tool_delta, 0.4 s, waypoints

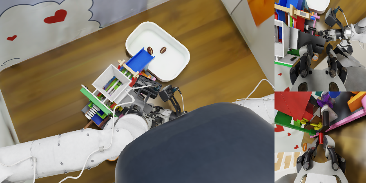R 20 964 136, -90 33 29, 43 75 50, 15. L 19 804 111, 18 90 39, 91 0 -42, 44. Camera 1030, 0 98 21, 100 0 0

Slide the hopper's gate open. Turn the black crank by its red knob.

R506539495499500500485 L500500500500500500501
